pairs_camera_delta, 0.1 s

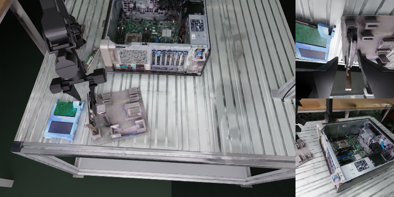R -223 -6 730, 15 76 64, 98 -22 3, 46. Camera 749, 0 -46 -89

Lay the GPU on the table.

position x=+0 y=+0 z=+0 grip=-1
